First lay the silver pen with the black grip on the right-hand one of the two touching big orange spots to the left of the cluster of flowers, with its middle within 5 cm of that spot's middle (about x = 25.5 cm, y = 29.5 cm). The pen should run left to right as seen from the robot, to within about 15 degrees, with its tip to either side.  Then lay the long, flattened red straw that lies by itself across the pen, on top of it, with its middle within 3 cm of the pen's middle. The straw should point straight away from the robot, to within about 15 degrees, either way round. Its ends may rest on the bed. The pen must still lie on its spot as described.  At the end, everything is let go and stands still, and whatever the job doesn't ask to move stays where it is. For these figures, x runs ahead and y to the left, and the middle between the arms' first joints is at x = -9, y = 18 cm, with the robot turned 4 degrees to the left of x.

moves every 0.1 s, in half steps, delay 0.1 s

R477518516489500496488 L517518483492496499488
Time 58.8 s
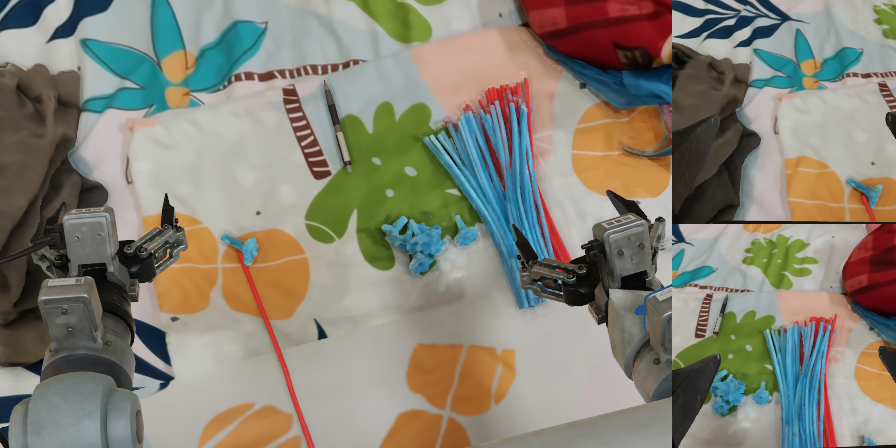C577 R553745312472558576594500534102e608670178 L443747315493560580600499509101e457691165

R454536533475500492488 L534534465484494499488
R427540557471500491480 L559548451476492496479e512496492
R416548565469502489486e532600682 L564554444472490495485e509498495
R409552568471502491480e593570760 L571556441472492495479
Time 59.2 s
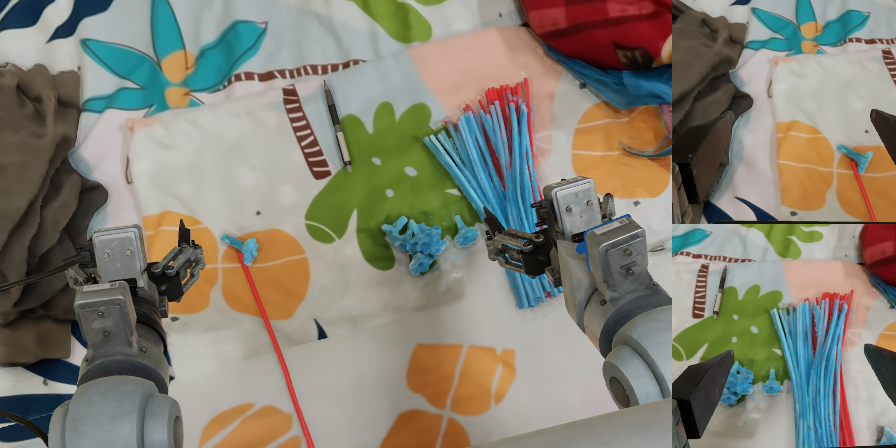C577 R544754318477573564594501533083e604683193 L449756307489570570599500516083e459690164

R414562564470496485486e584540801 L571558441473490493486
R414570566470496483480e511532768 L569560441473490493479e451504516
R418572575474498483486e455526726 L569562439471490493486e422508527
R421562580484500487480 L567560442472494495479
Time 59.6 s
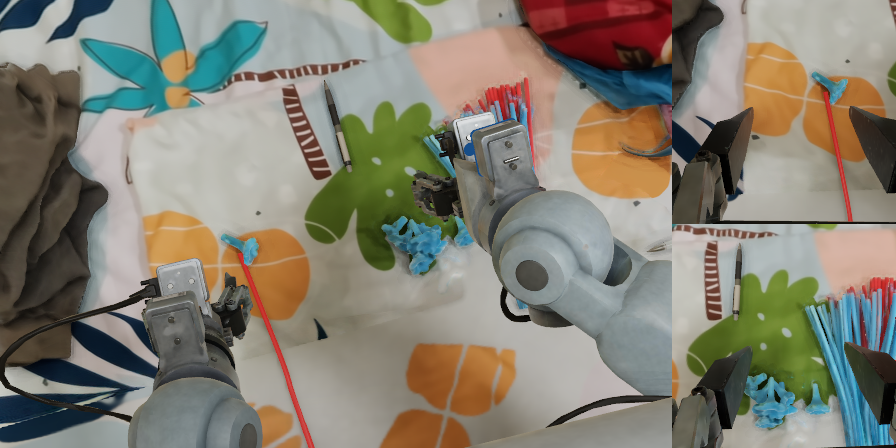C577 R526766330483587547595502531060e611693238 L462768293487584553597499525059e459691165

R422562566485504491486 L571560443473494493486
R421562559487506496480 L565560442473492491479e497516530
R428562563491506494486 L560556447475492492486e507516528
R441556549492506497487e425490581 L548546456479492494486
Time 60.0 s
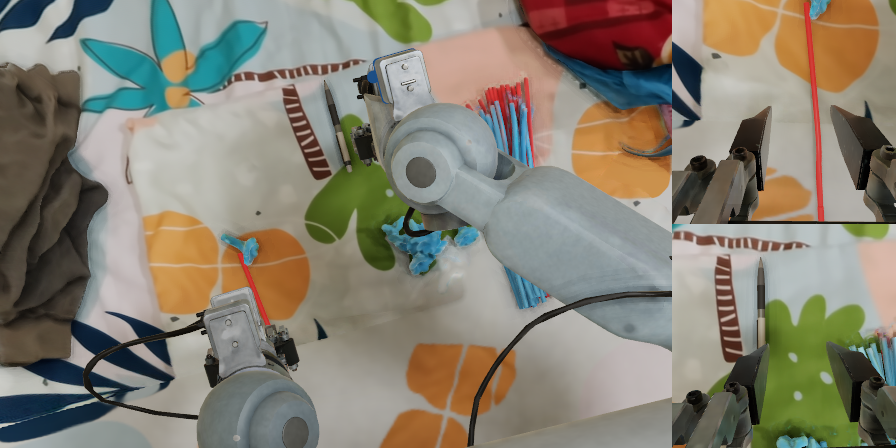C577 R509778343488591539596501529037e593697262 L476780281489593535595499531035e455694171

R452548541496506497493e444480576 L541538464483494495493
R474532534 L529528475489496496500e493508519
R477522518 L517518483492498497500e472506520
R490512508 L505508493
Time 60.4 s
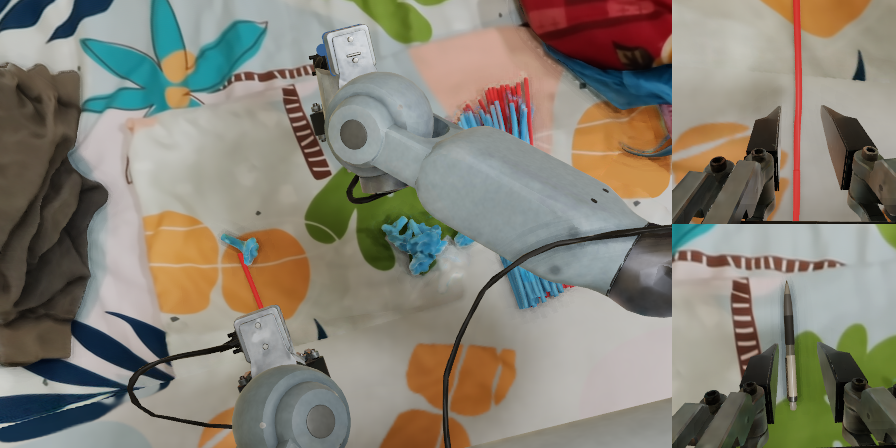C577 R499786350490592537597500526027e581695274 L483787274492597524593499535026e458696174

R497502506e499490518
R498500502e503492517
R503498505
hold
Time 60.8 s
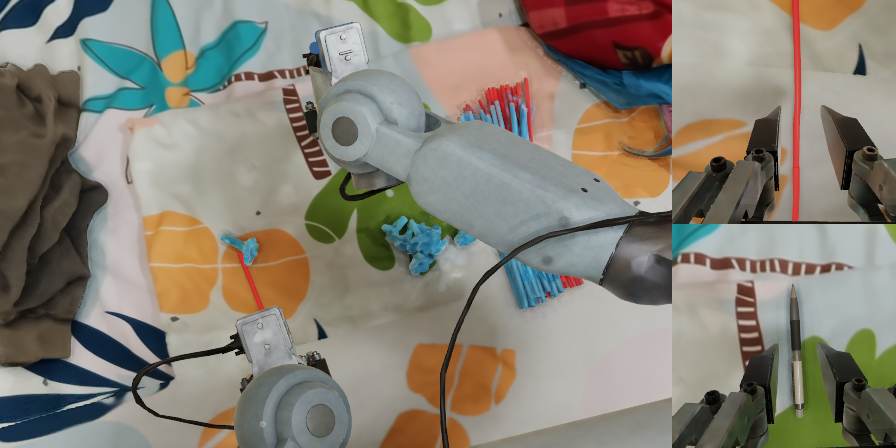C577 R498787351490592537597500526027e580694276 L483787273492597523594499535026e456696175

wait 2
R500530498 L500530498
R497560493 L503558496
R499548492 L499546494
R501536494e495486528 L499534496e458506531
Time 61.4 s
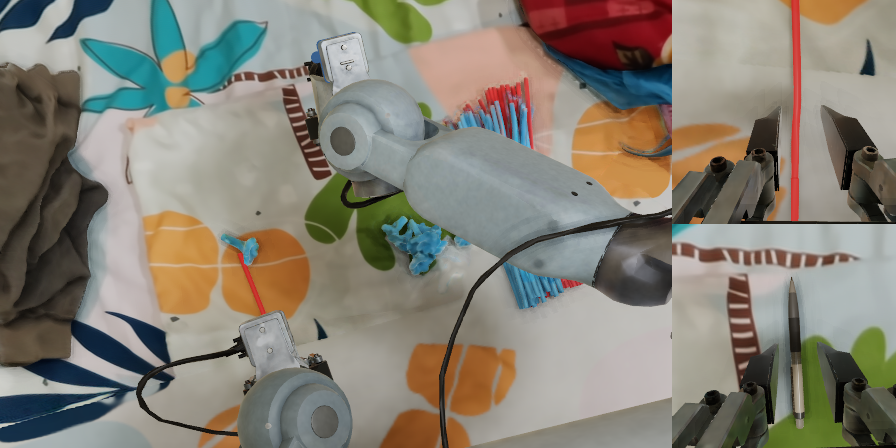C577 R498793351490592537597500526027e578694277 L484794273492597523593499536026e454697177

R498534502e494482534 L500536502e449506538
R505528505 L494530501
R504520501 L502520498
R494510497500500500489 L502510500500500500490e472502524
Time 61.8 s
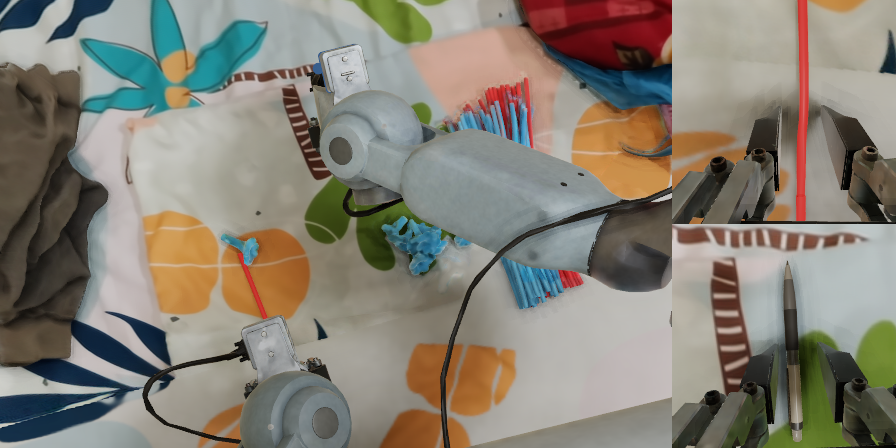C577 R499799351490593537597500526027e577692280 L483800273492597523594500535026e448697182

R500500500500500500489 L500500500500500500490
R500500500500500500492 L500500500500500500493
L501500496
L503500496
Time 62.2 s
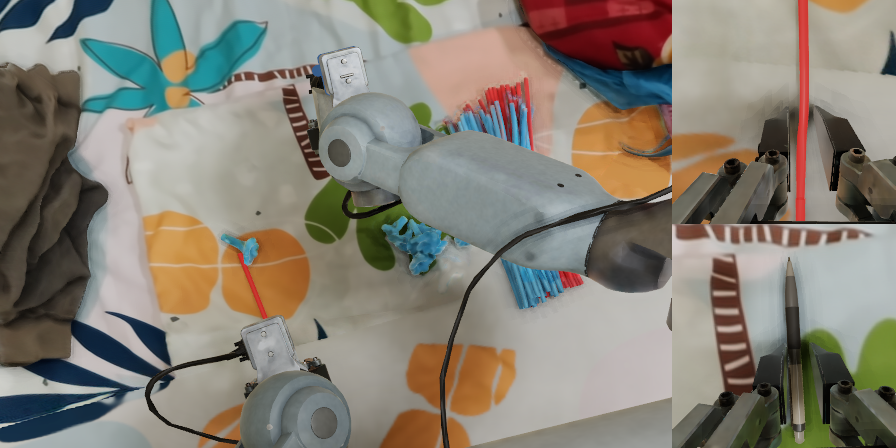C577 R499800351491593537597500525017e577692280 L483800273492597523593499536016e445697184

L503500496
Le512500492
Le511500494
hold
hold
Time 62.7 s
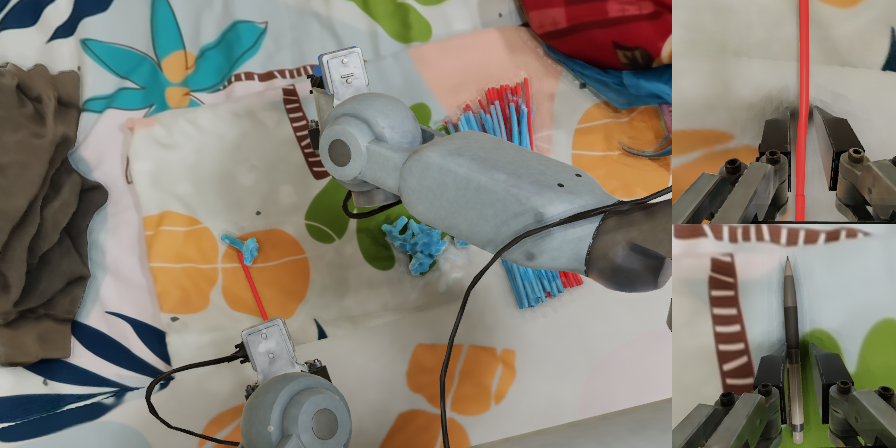C577 R499800351491593537597500525016e576692280 L484800273492597522593499536016e446697183

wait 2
R498500500 L502502502
R496500499
R496500499500500500495 L500504502500500500493e479500517
R498502500500500500495e501488518 L500504502500500500493e472500522
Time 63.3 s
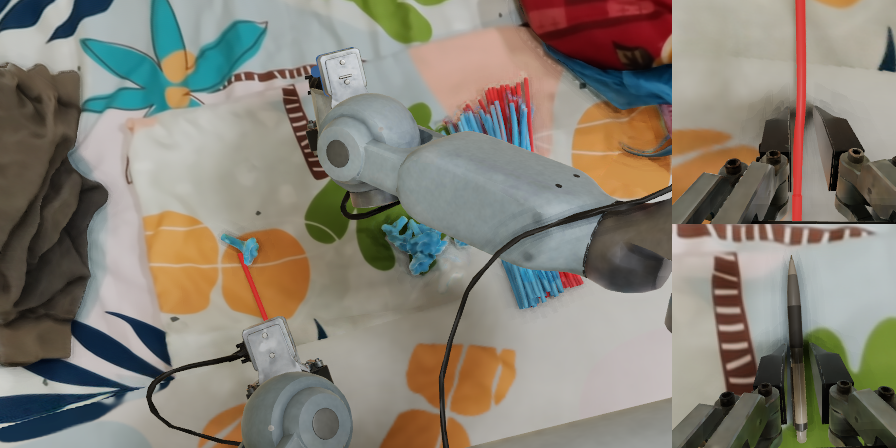C577 R498800350490593536597500526016e576692280 L484800273493597523593499537014e446697183

R500502500500500500485e504486523 L496504501500502502487
R507500505502500498487 L494504499500500502490
R508502503500500498492 L494502497
R506500501500500500492 L494502497e479498515
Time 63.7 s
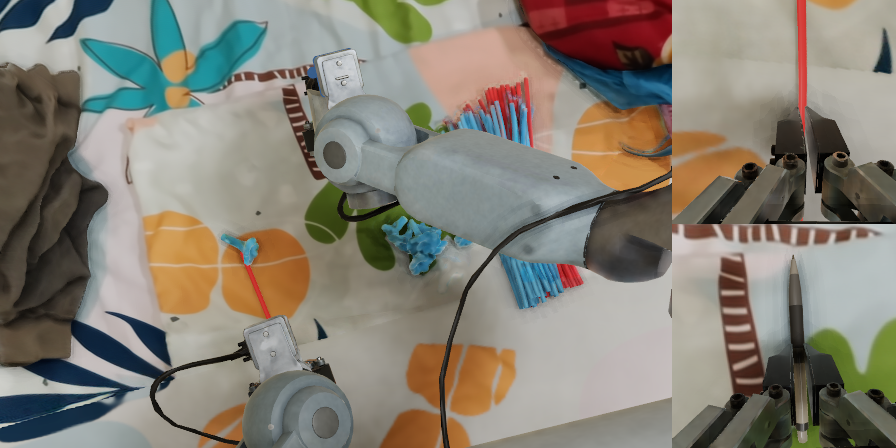C577 R497800350490593537597500526008e577690283 L485801273493597523593498536004e442697185

R504454501500500500492 L467462490e450482497
R502408500e547478522 L440424482
R487426502e531480522 L462438496
R483468503 L495474505
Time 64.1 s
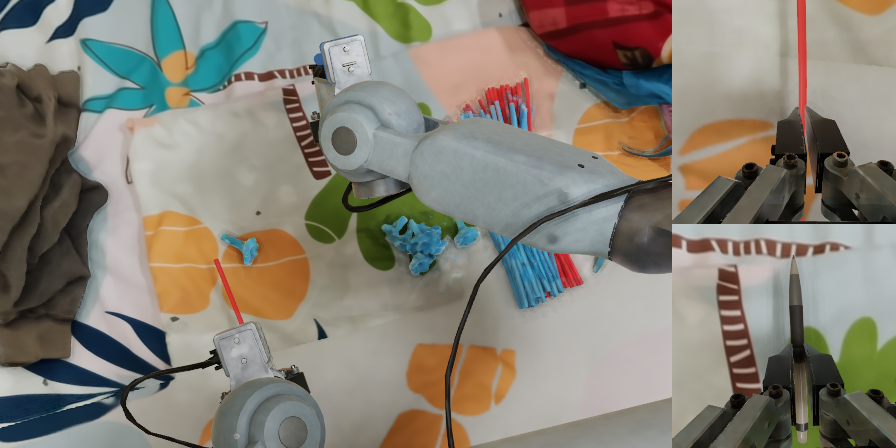C577 R499791351491593536597499524008e581689284 L477793270492597522593500537004e434694184

R497500493 L506496501
R503502496 L504498503
L504498503
L504498503
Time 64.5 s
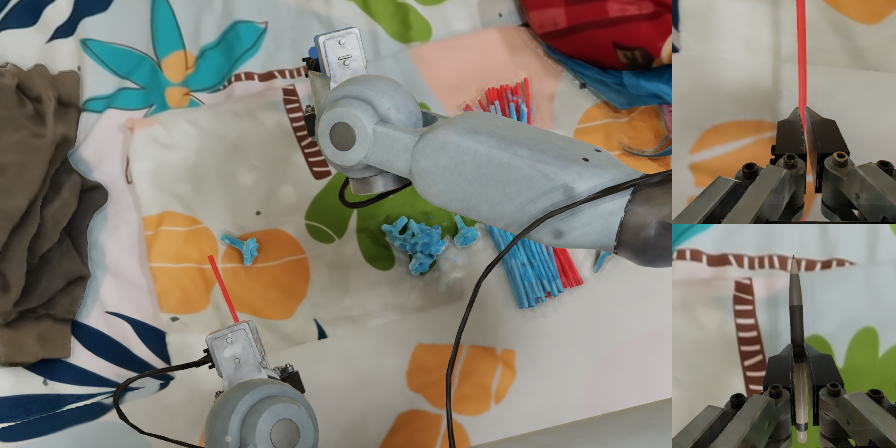C577 R498788351490592537597500525008e582688285 L476791270492597522593499537004e433693183

hold
hold
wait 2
R492494478500482500492 L482496511500506500496
R483488457500464500492 L461492524500510500496
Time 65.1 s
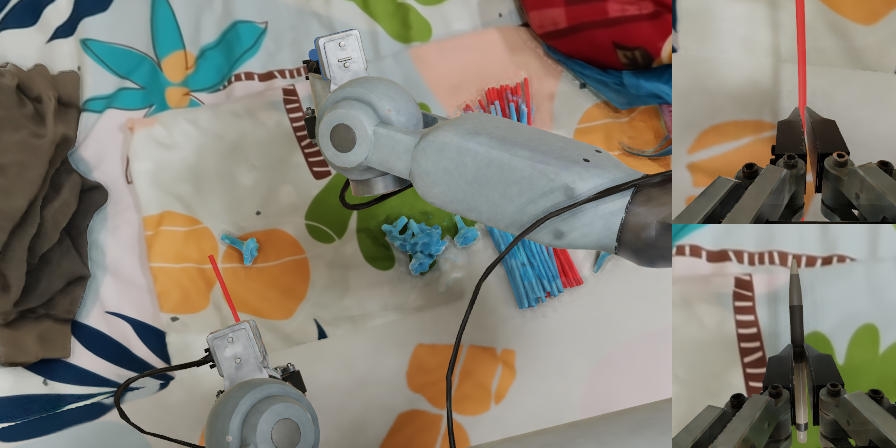C577 R498789349489593536596500528009e583687286 L477791271493597522593499536004e432693183

R477488445500456500492 L441486537502512502496
R473488445500454500492e531464534 L436484540502514502496e425474544
R475492445500454500492e525458543 L441486538502512502496e420468551
R481494448502454500492 L445488537502512502496
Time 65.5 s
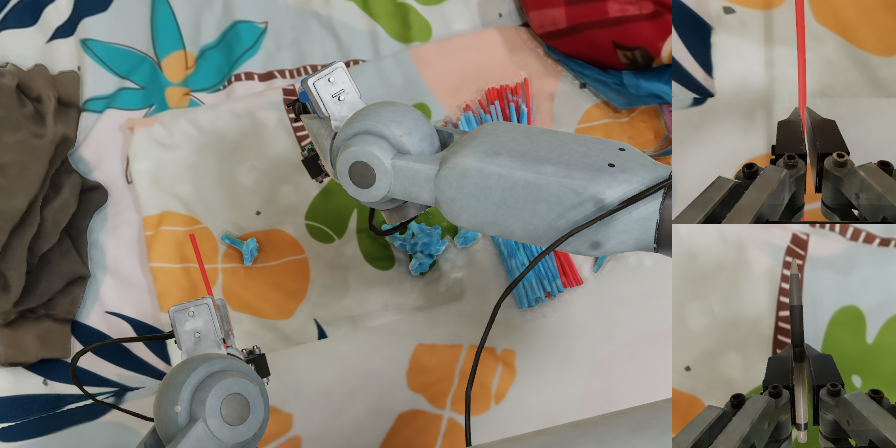C577 R494787338479593531583500555009e590683290 L466789277494597523596499527004e422689189

R481496444502456500492 L459492527500512500496
R480498442500456500492e503460539 L458494521500510502496e450470534
R477498443500454500492e493452550 L462494520502506502496e449468538
R480498450502454498492 L469496517502506502496
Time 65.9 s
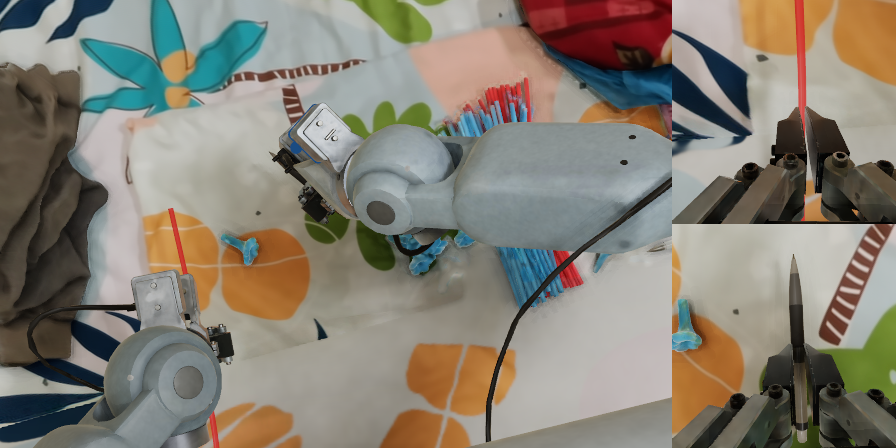C577 R489787326470593522561501579009e592676296 L458787283496597524598499520004e412684196

R483500448500456498492 L480500509
R481500444500456500492 L485502506500504500496e474480524
R477498445500456500492e466454543 L489502502e473478528
R478500441500456500492e455452547 L490502500
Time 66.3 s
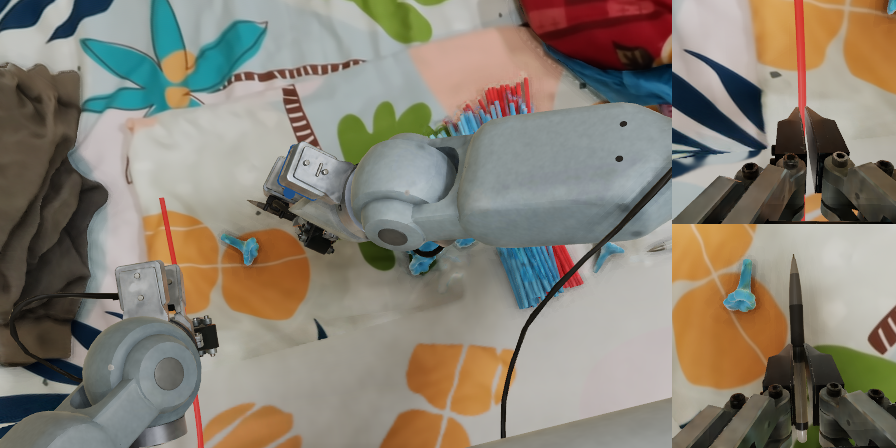C577 R486787315464593512533501595009e589669303 L455786285497597524599499517004e407680200

R478508450502454500492
R484520451502454498492 L498502498
R488536463502456498492 L496502499e484486522
R490546478500456500492 L496502499e481484527
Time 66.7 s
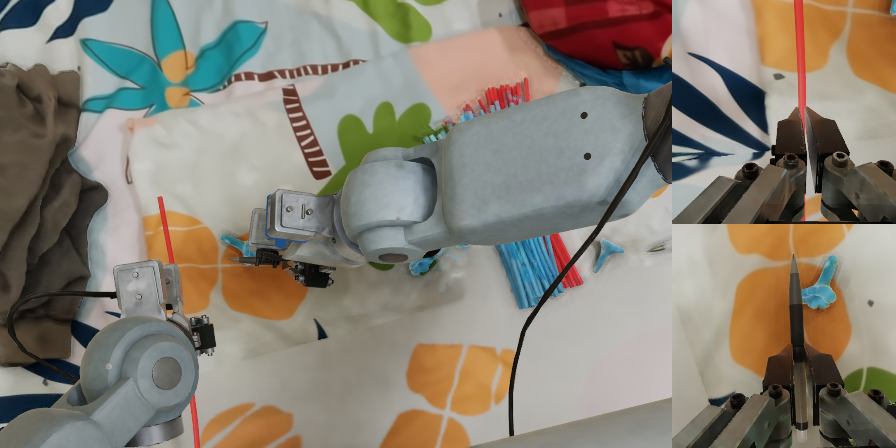C577 R481790303462592499500500600009e581663310 L455786285497597524599499517004e405678202

R499548494500474498492 L496500501
R501544506502490498492
R500532500
R501524496 Le486488522
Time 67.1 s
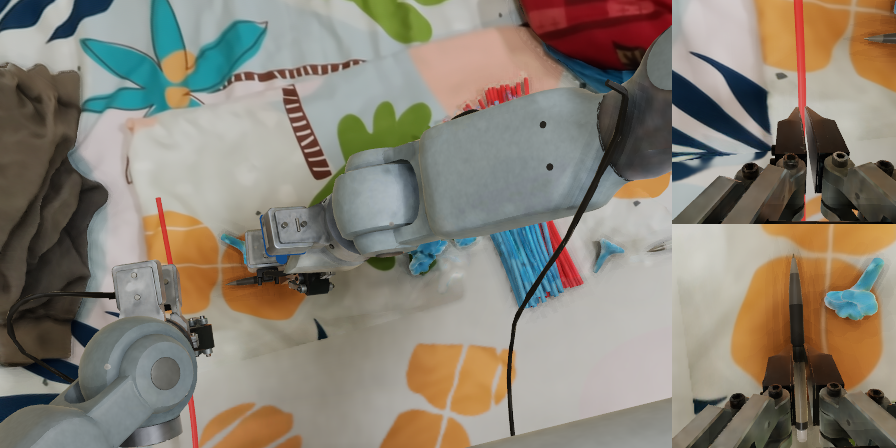C577 R481798301463592493483500599009e573663310 L454786285496597524599500516004e403677204

R498512500 Le486488522
R498504498
hold
hold
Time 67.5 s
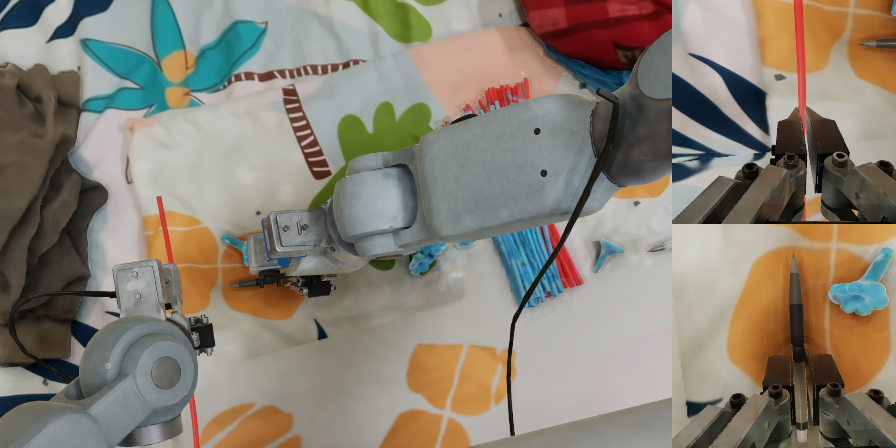C577 R481800302463593493483500599009e572665309 L454786285497597524599499516004e402676206

hold
hold
hold
hold
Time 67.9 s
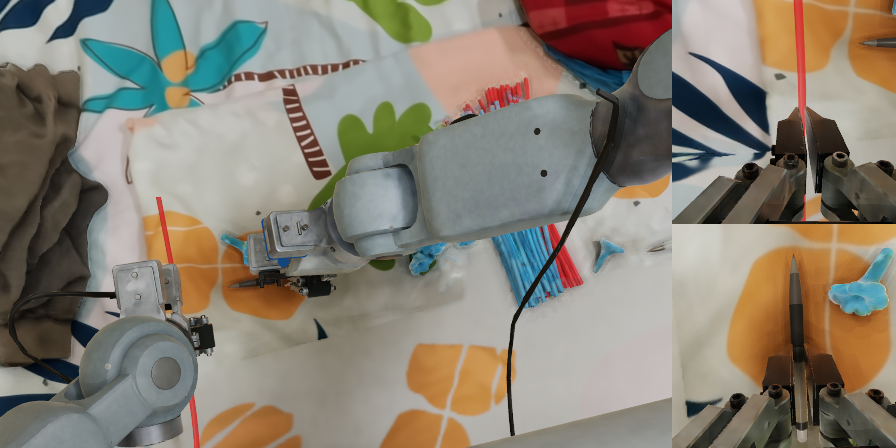C577 R481800302463593493483500599009e572665309 L454786285497597524599499516004e401675206

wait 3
R500500500500500500514
R500500500500500500512
R500496500500500500516
R500494500500500500508
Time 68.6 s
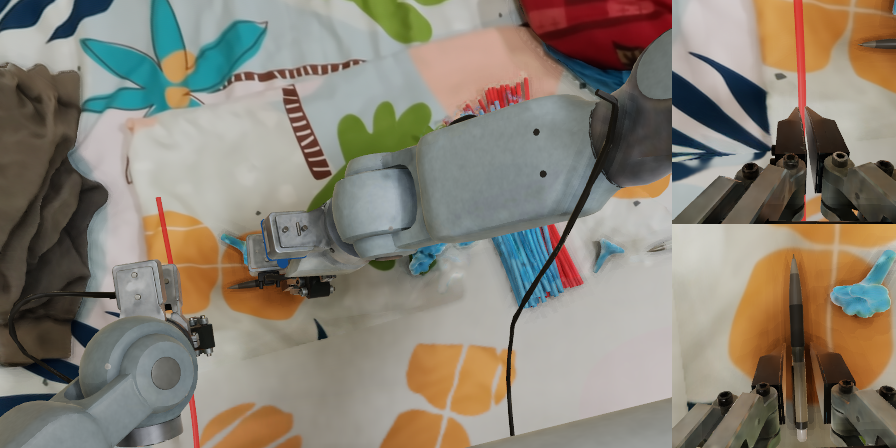C577 R481800301463593493483500598020e572664309 L454786285497597524599499516004e401675207

R504462503500502502505
R509432508
R536416514500504512515
R561414512499506520515e623452503
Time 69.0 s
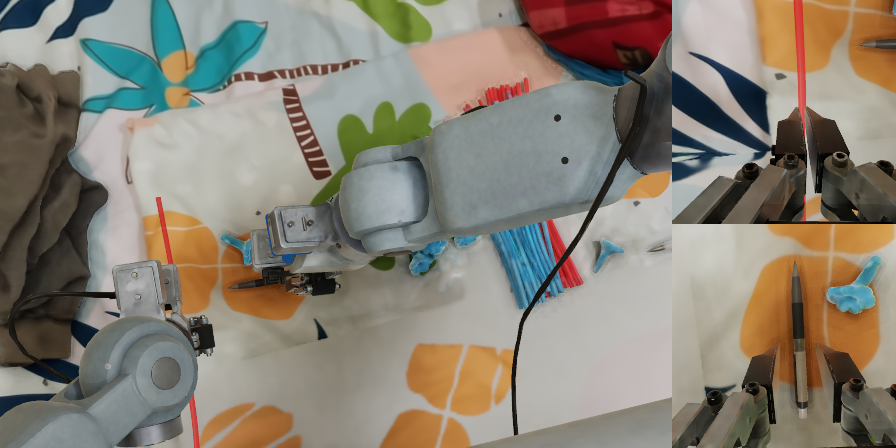C577 R482791301460592493483500599028e579660311 L454786285497597524599499516004e401675207

R597434517497508518530e640456486
R593442514497506520523
R593452516497506518534
R593458516497506516524
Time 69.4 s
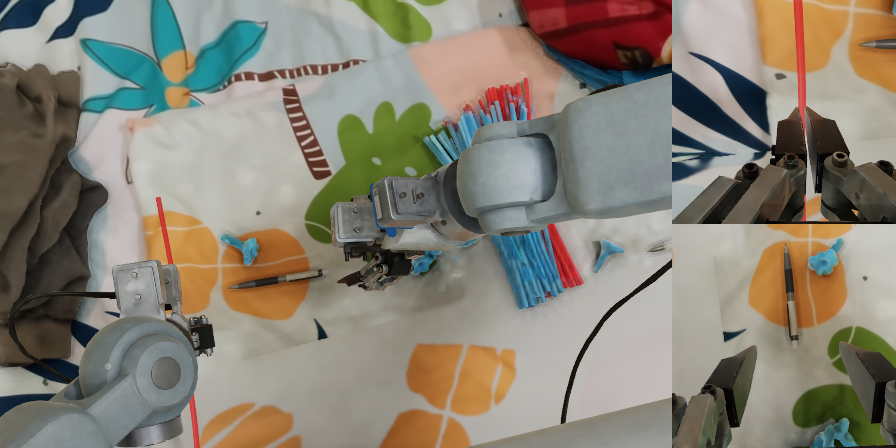C577 R500779305448585494488500599062e604651309 L454786285497597524599499516004e401675207

R567470512498504512535
R547480510501504506524e554486471
R519488505501502504514e530498481
R506494503
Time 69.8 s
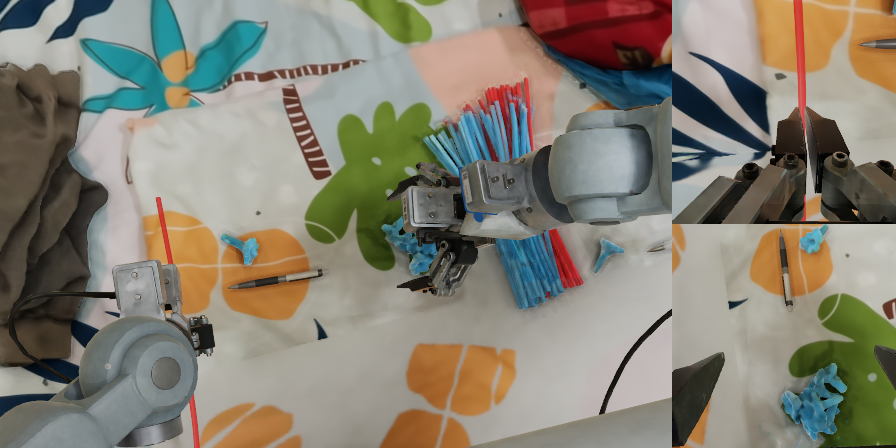C577 R513773306442581494490500600099e617645303 L454786285497597524599499516004e401675207

R497496504
R499498504
R499498504
R499498504
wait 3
L527500519
L554500538
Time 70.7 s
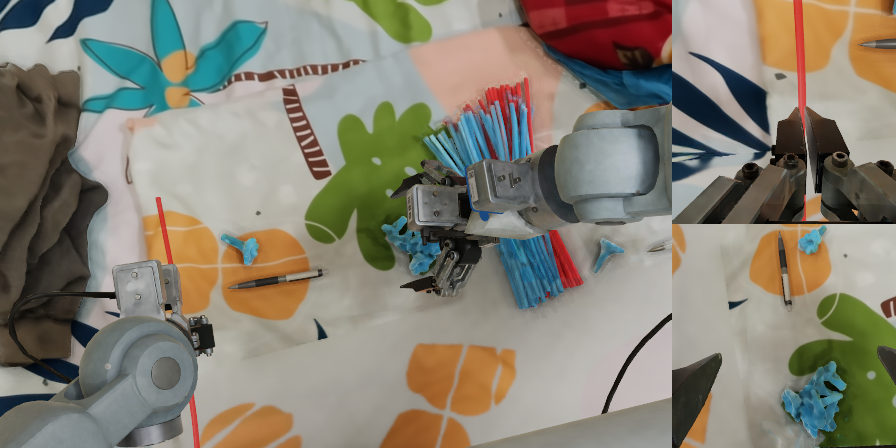C577 R513773307441581495491500600100e619645302 L455786285496597524599500517004e402676208

L580500554
L581504559
L578508556e554540566
L568512550e548530565
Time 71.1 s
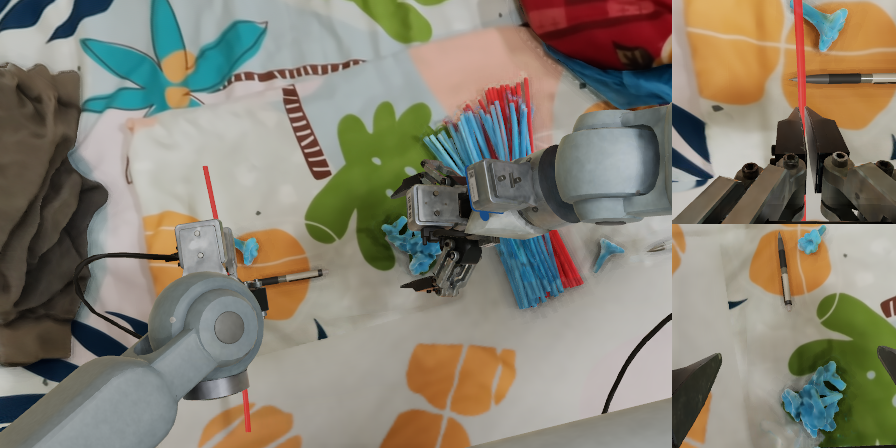C577 R513773307441581495491500600100e619645302 L470786296497597524599499517004e412686216

L544528538
L536540526
L514548513
L507544507
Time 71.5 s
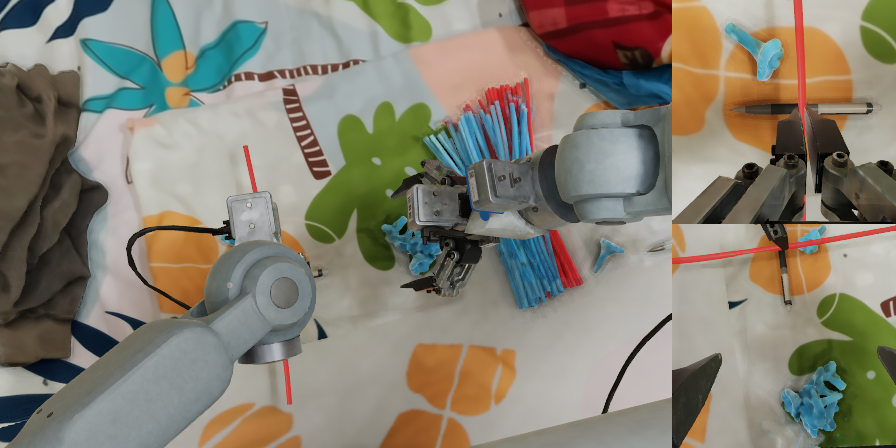C577 R513773307441581495491500600100e619645302 L480792303497597524599499516004e420690225

L498532502e505498519
L502522500e501496520
L502510502
L500504500
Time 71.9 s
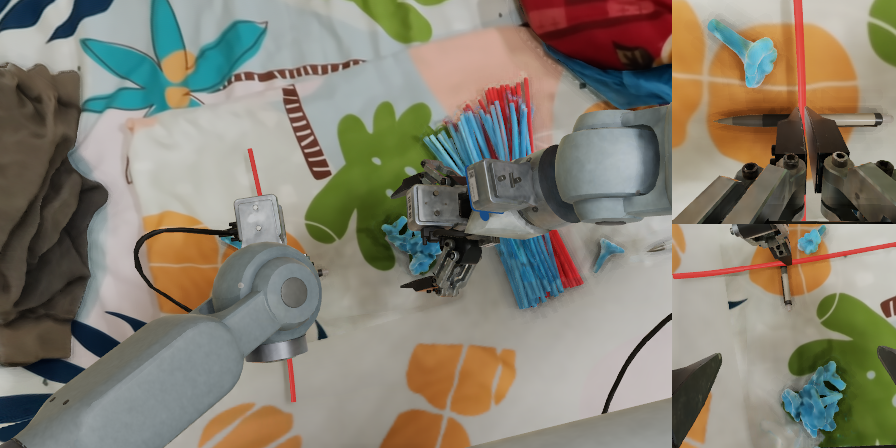C577 R513773307441581495491500600100e619645302 L480798303496597524599500517004e422691228

L504500501
L504500501
L504500501
hold
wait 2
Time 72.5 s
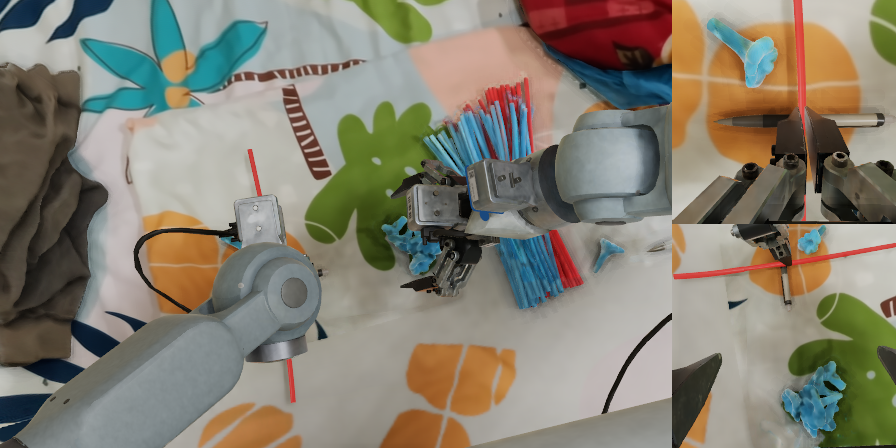C577 R513773307441581495491500600100e619645302 L480798303496597524599500516004e422691228

hold
L500500500498500500517
L500500500498500500517
L500496502500500500519
L498494500500500500510
L494458501504500501505
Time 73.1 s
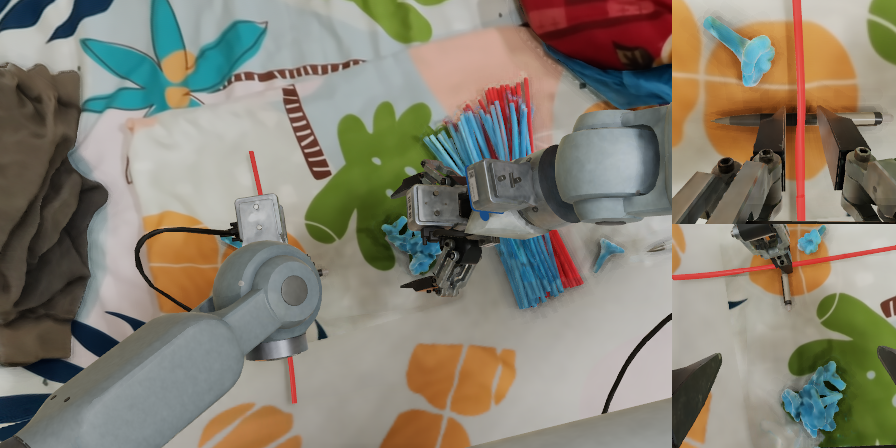C577 R513773307441581495491500600100e619645302 L481798303497597524599499516022e421690228

L488424500508498501500
L462408496516500501526
L437406489522502502526e420446448
L416422483524500504540
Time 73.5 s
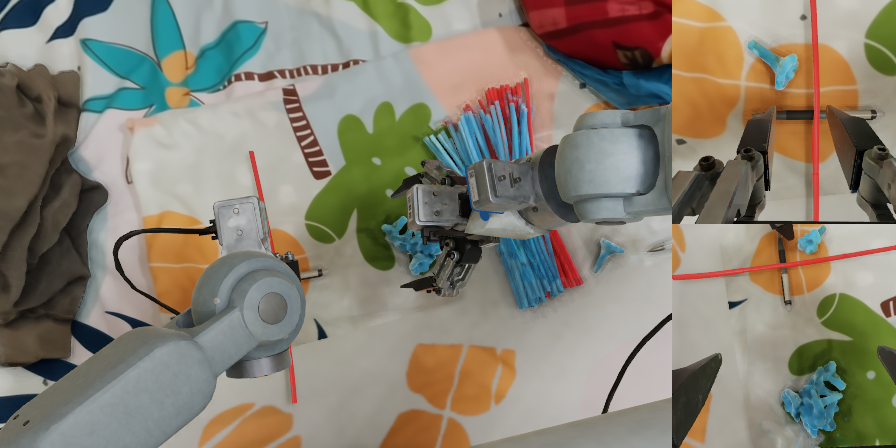C577 R513773307441581495491500600100e619645302 L473784303494595532599500517040e413685223

L422432483524502502529
L441456480516502501540
L462470487510500502531
L487484496504500501520
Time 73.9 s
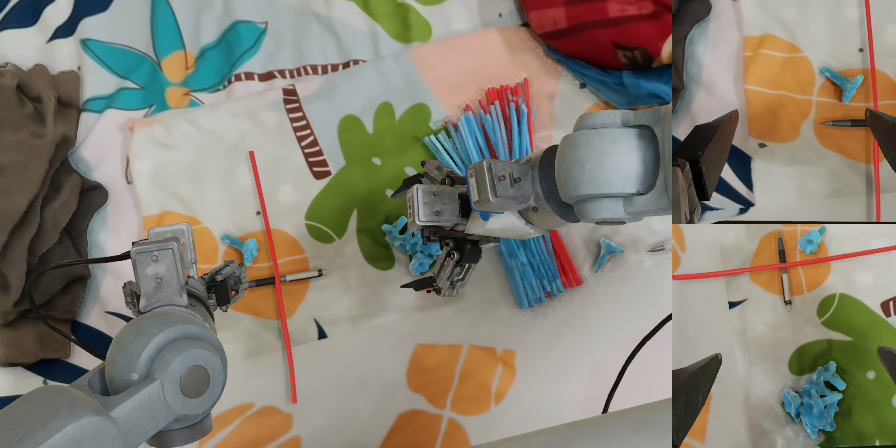C577 R513773307441581495491500600100e619645302 L457772300492588546599500517094e399673212

L496494497500502500506
hold
hold
hold
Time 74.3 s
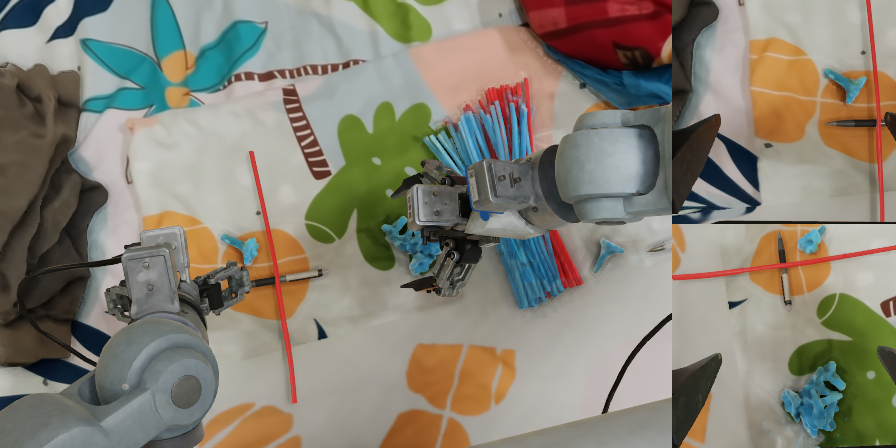C577 R513773307441581495491500600100e619645302 L456771300492588546599500516100e398672211

hold
hold
hold
hold
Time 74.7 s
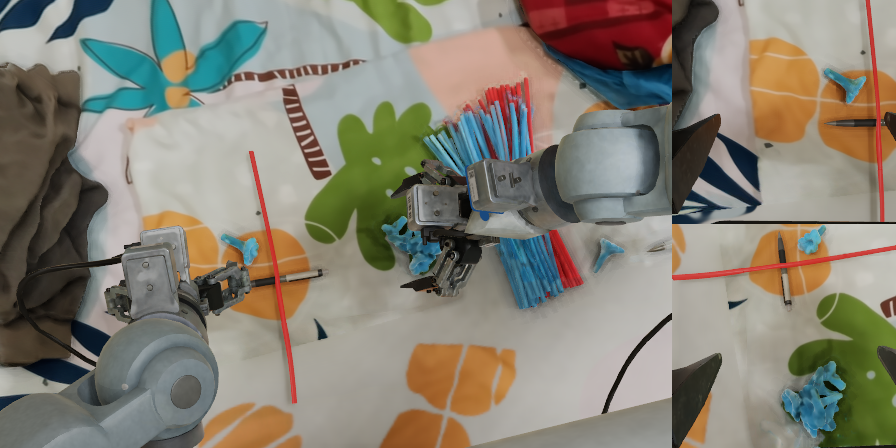C577 R513773307441581495491500600100e619645302 L456771300492588546599500516100e398671211

hold
hold
hold
hold
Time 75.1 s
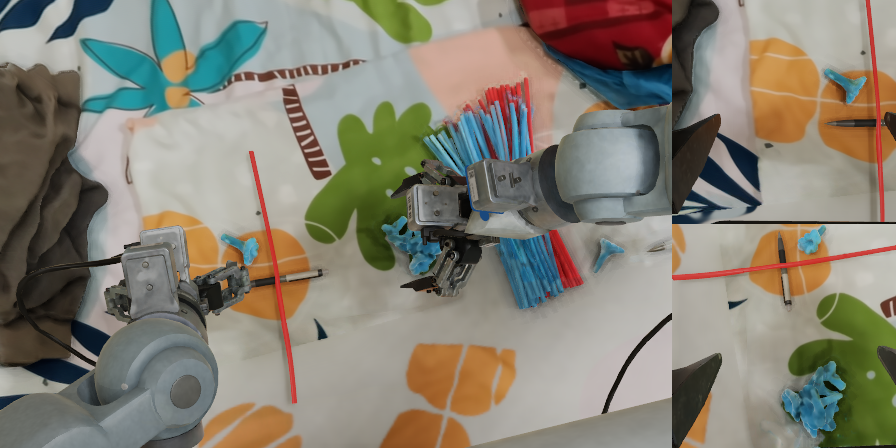C577 R513773307441581495491500600100e619645302 L456771300492588546599500516100e398671211

hold
hold
hold
hold
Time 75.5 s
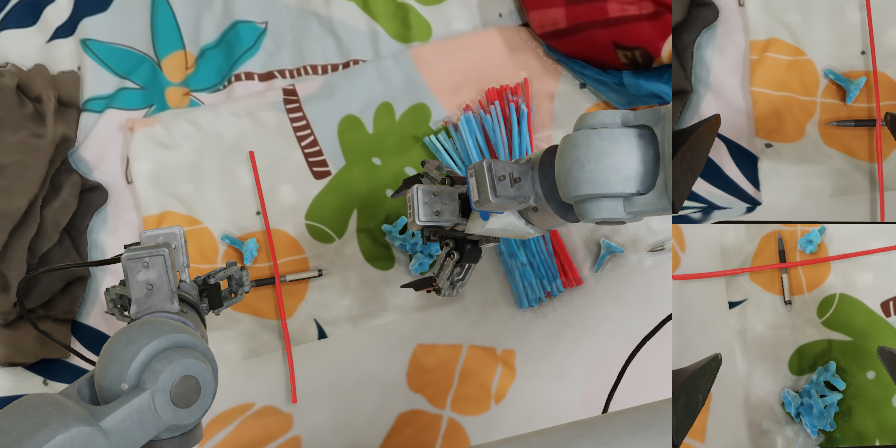C577 R513773307441581495491500600100e619645302 L456771300492588546599500516100e398671211

done
